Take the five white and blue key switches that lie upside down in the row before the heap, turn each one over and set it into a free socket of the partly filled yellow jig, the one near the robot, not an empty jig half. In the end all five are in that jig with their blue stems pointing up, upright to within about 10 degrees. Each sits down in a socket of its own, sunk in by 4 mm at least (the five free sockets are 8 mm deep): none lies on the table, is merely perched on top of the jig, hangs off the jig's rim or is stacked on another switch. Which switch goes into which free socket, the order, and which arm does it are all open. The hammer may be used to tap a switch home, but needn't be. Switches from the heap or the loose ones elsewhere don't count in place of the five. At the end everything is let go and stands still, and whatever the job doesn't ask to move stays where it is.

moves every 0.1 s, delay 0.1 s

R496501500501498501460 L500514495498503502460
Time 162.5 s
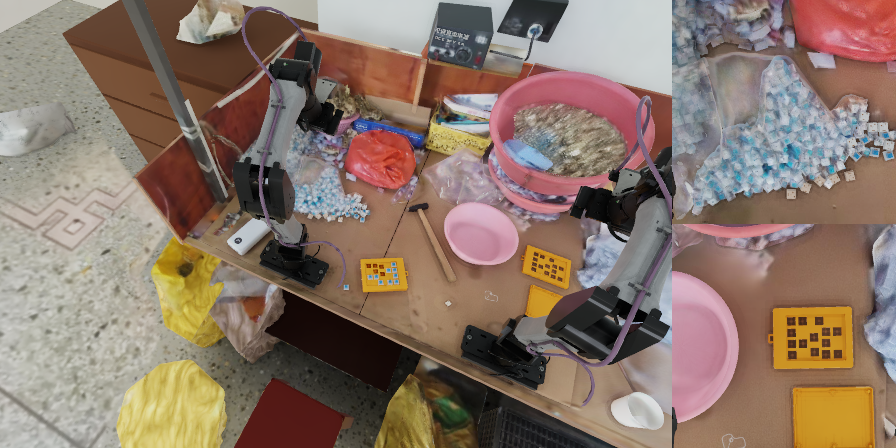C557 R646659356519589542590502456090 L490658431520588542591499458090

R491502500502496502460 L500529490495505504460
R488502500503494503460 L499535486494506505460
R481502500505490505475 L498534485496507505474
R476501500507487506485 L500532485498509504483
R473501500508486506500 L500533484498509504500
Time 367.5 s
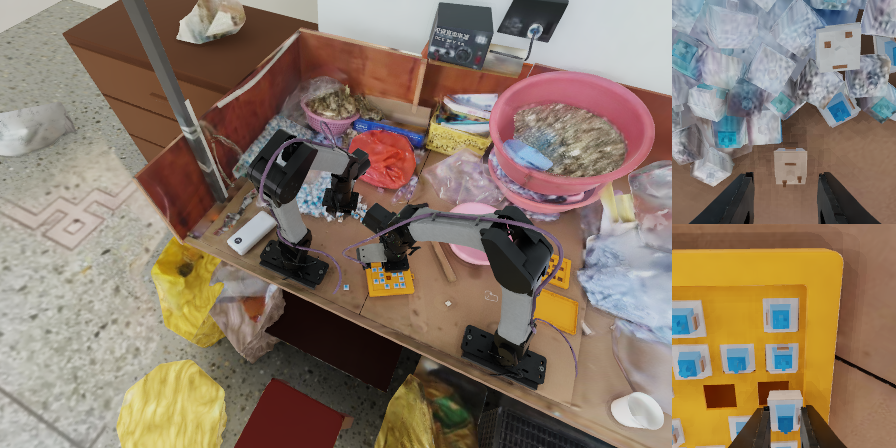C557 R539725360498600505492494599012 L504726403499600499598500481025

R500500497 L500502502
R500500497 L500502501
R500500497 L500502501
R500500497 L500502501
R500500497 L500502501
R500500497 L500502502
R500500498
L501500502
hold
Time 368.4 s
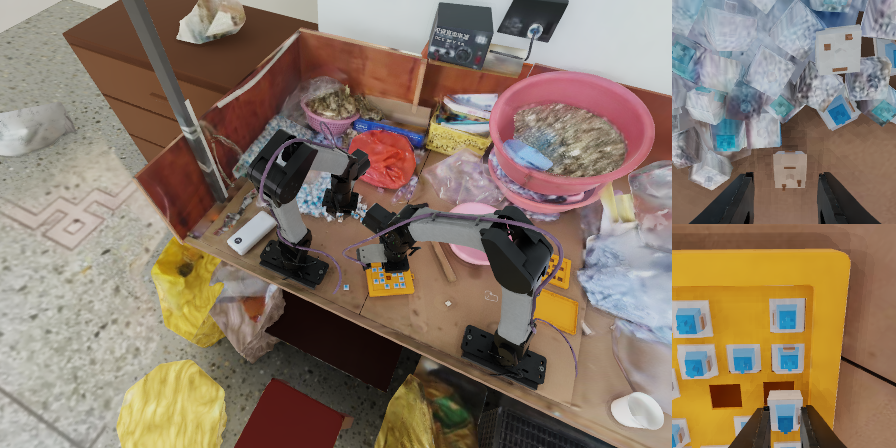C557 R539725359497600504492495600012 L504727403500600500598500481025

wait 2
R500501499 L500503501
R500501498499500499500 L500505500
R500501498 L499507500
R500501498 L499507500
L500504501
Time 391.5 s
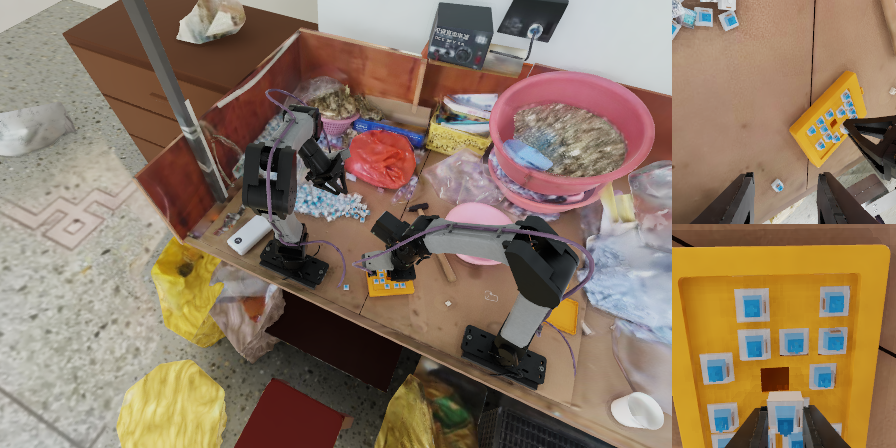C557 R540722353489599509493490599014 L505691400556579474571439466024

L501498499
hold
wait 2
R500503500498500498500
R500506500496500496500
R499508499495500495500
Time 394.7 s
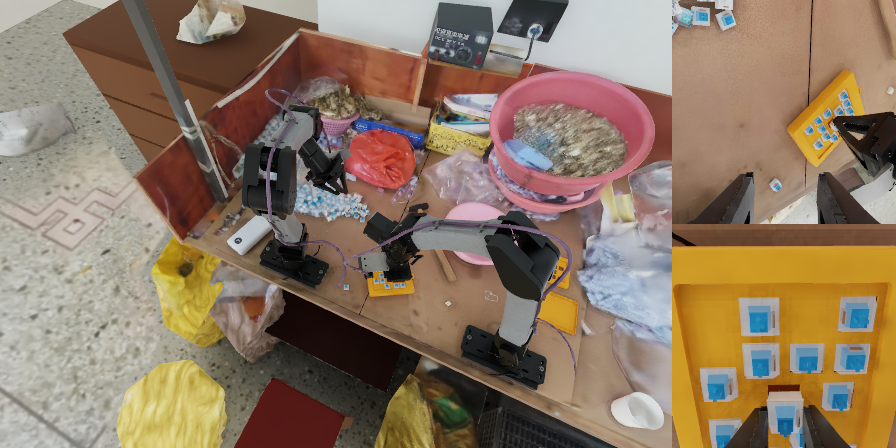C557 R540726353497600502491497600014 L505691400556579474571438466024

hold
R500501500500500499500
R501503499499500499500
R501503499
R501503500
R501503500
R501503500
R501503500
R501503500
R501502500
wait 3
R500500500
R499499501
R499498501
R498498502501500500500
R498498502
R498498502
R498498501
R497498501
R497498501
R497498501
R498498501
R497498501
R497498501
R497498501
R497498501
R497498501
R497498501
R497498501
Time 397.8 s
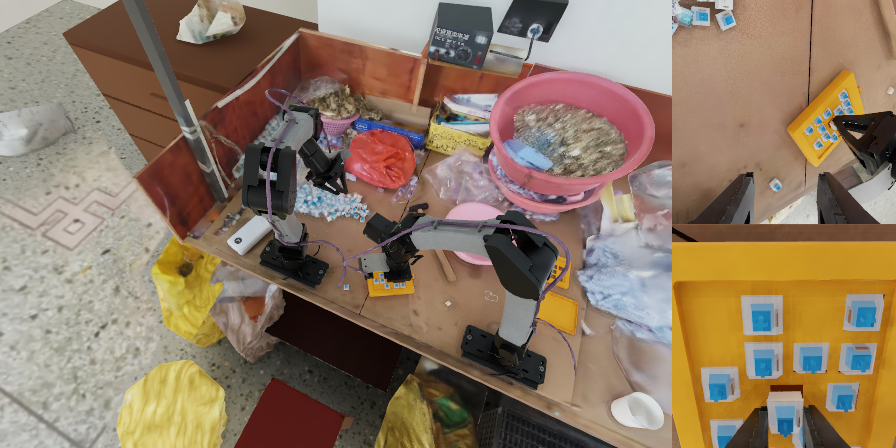C557 R540726353498600502491498600014 L505691400556579474571438466024

R498498501
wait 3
R501502500
R501504500499500500500
R501504500
R501503500
R501502500
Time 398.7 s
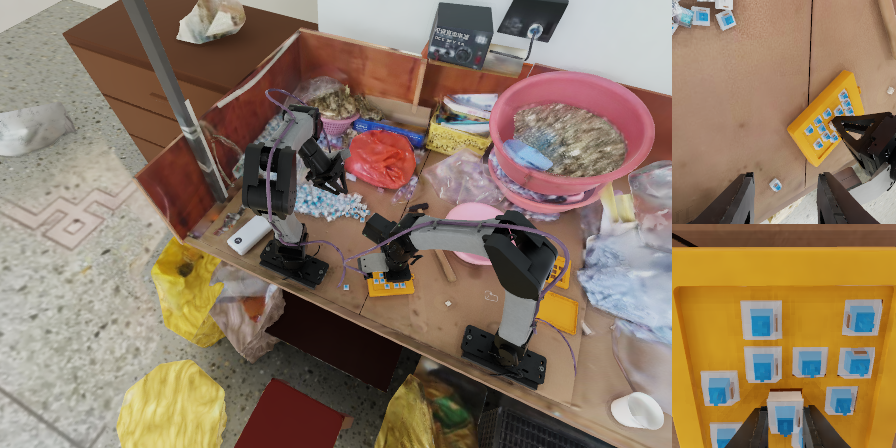C557 R540726353498600502491498600014 L505691400556579474571438466024

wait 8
R501502500
R501503500500500499500
R501503499
R501503499
R501502500
R501502500
R501502500
R501502500
R501502500
hold
hold
hold
hold
hold
hold
R500502500
R499502501
R498501501
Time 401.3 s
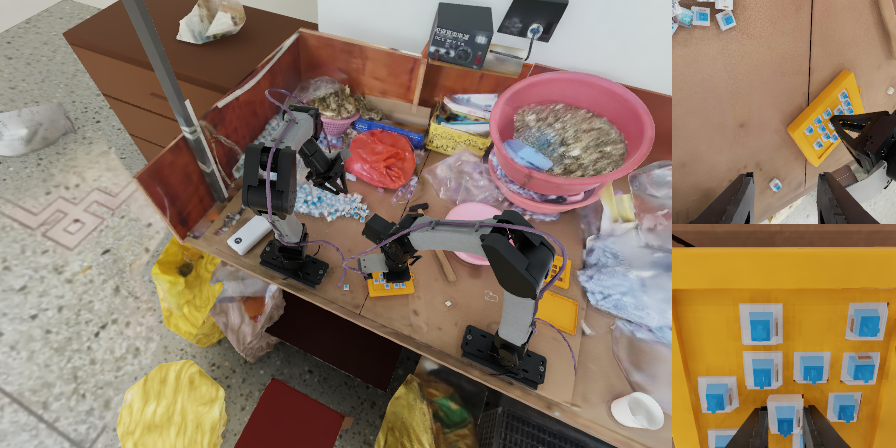C557 R540727353499600501491498600014 L505691400556579474571438466024

R496500502
R495500504
R493500505
R492499506
R491499507
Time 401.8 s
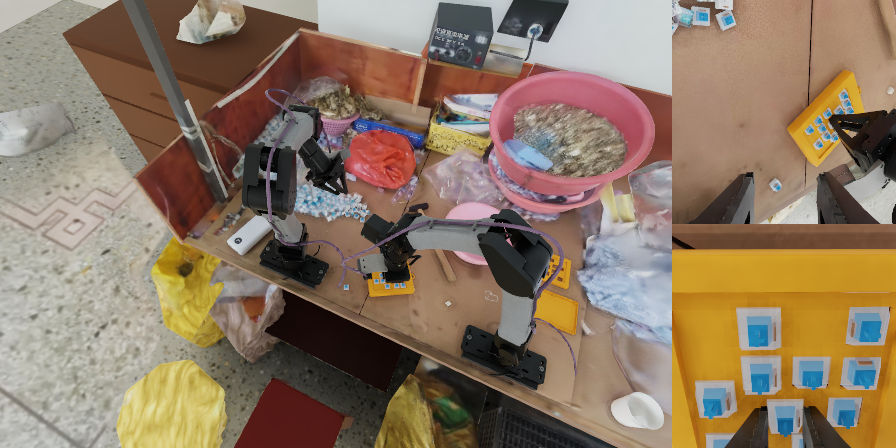C557 R540728353500600500491500600014 L505691400556579474571438466024

R490499507
R489499508
R489499508
R490499507
R492499506
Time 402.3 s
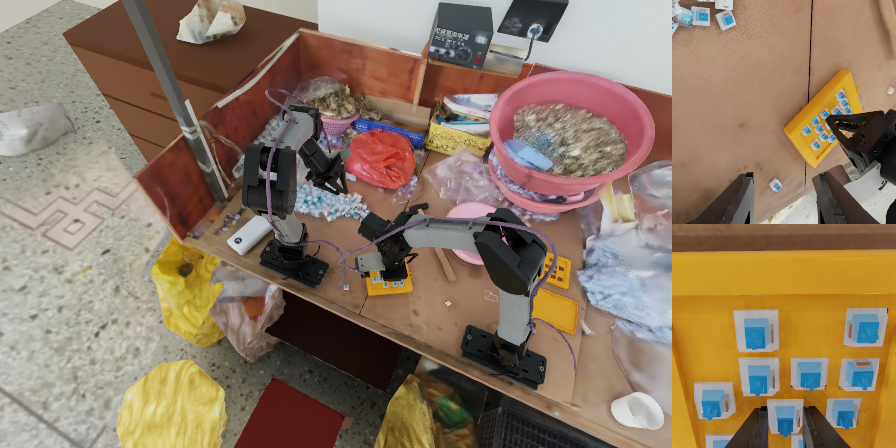C557 R538728354501600500491500600014 L505691400556579474571438466024

R493499505
R493499505
R493499505
R493499505
R493499505
R493499504
R494499504
R496499502
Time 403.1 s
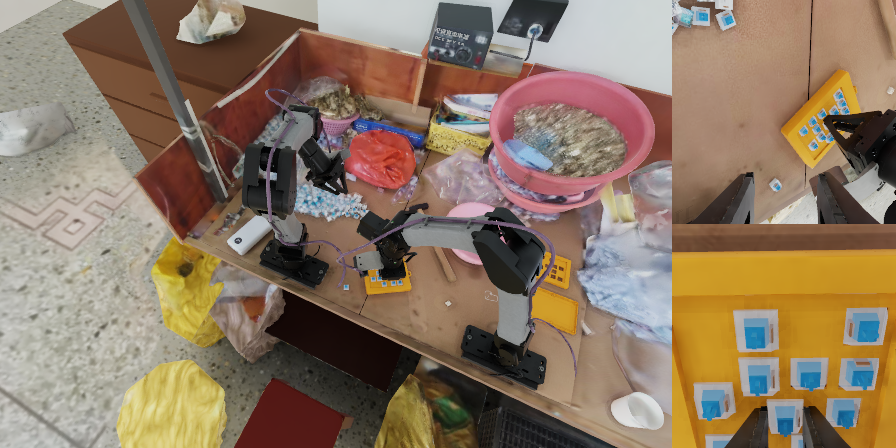C557 R537728355500600501491499600014 L505691400556579474571438466024

R497499502
R497500501
R497499501
R498499501
R497499501
R497499501
R498500501
R497499501
R497499501
R498500501
R497499501
R497499501
R498500501
R498499501
R497499501
R498499501500500501514
R499499500500500501506
hold
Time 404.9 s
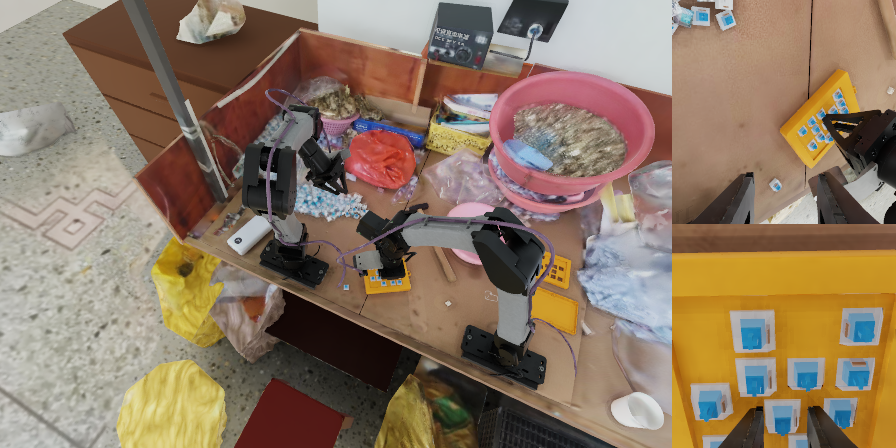C557 R537727355500600501491499600017 L505691400556579474571438466024

R501499498500500500495
R502499498
R502499498
R501494498
R501490498
R500483498
R500477499
R502458497499500500512
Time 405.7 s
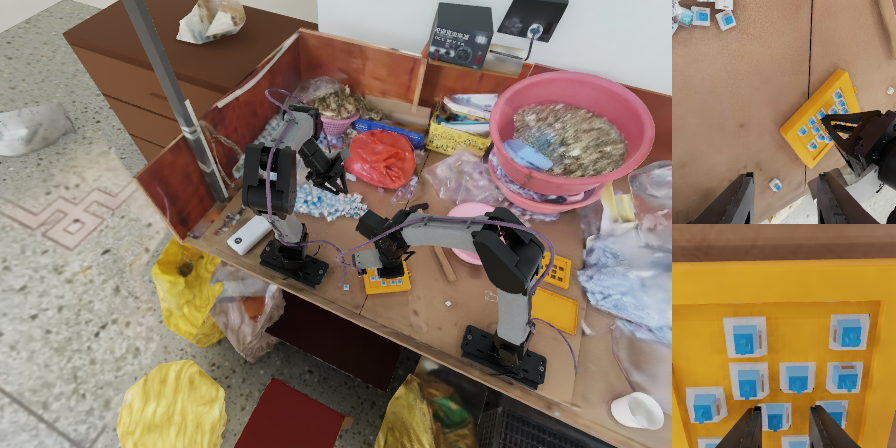C557 R536727356499600502491498600019 L505691400556579474571438466024

R506441495499500499512
R508448493499500499507
R509461492
R512480489
R512489490497500497500
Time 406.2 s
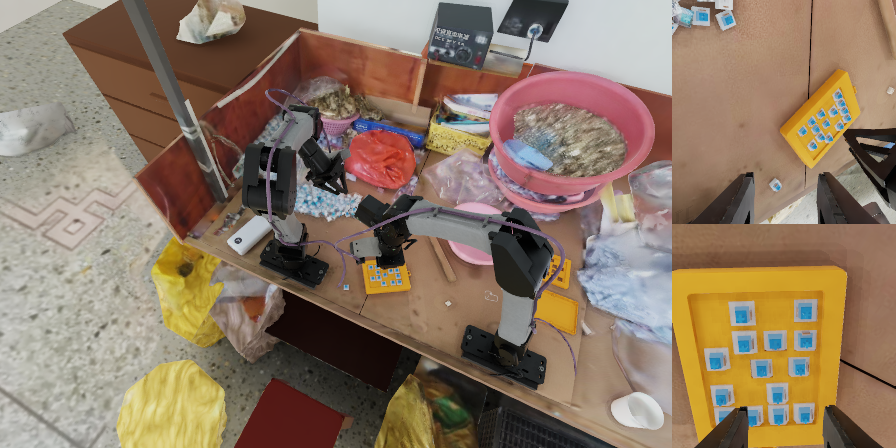C557 R534714357497600503492496600030 L505691400556579474571438466024

R509490492
R507490493
R506490494
R506490494
R506490494
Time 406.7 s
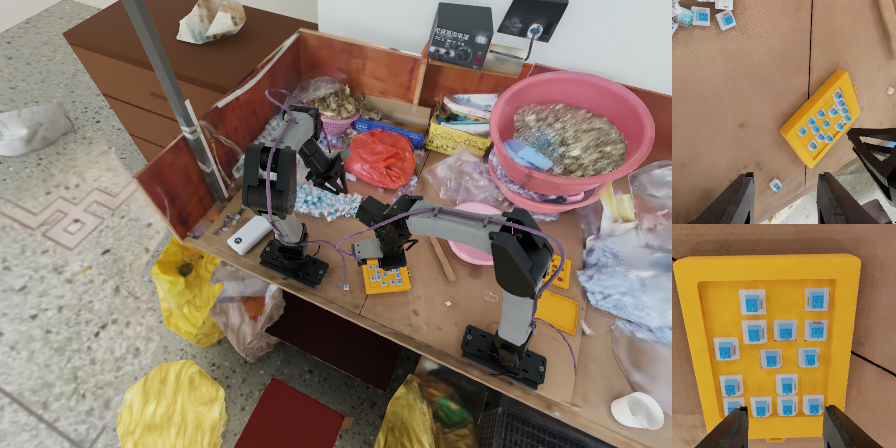C557 R535714357499600502492498600030 L505691400556579474571438466024

R505490495
R503491497
R502494498
R501497499
R500498499
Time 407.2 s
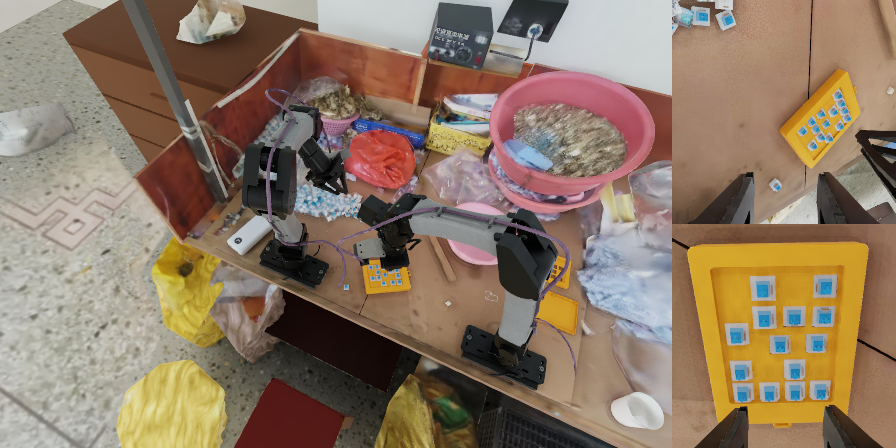C557 R537712355500600501492499600030 L505691400556579474571438466024

R500498499
R500498499
R500498499
R500498499
R500498499
R500498499
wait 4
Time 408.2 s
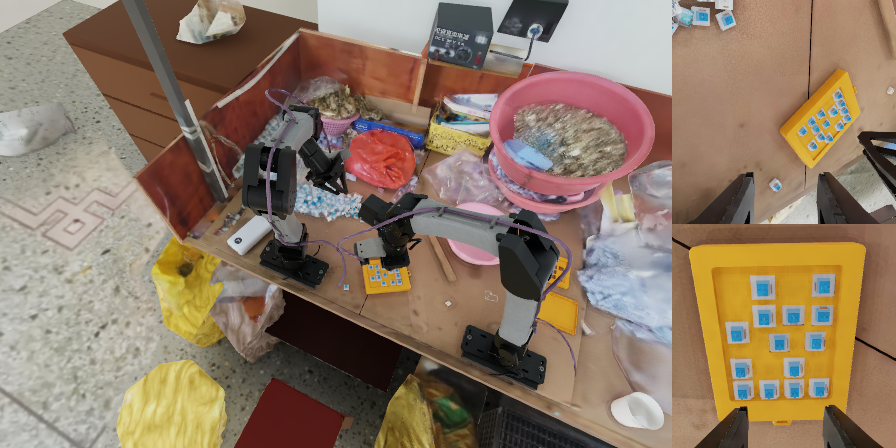C557 R537711355499600502492498600030 L505691400556579474571438466024

hold
hold
hold
hold
hold
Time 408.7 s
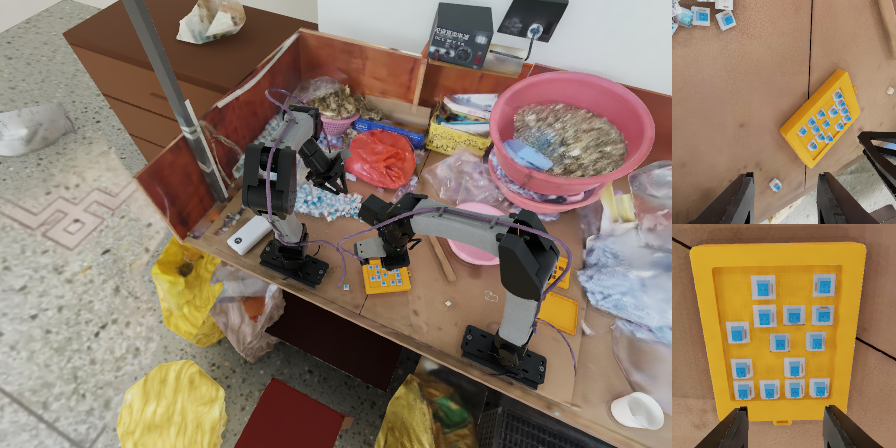C557 R537711355499600502492498600030 L505691400556579474571438466024

hold
hold
hold
hold
hold
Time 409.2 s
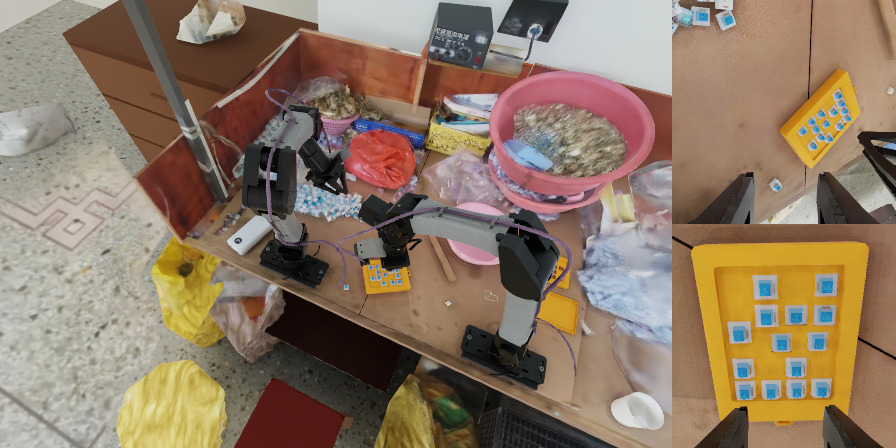C557 R537711355499600501492499600030 L505691400556579474571438466024

done
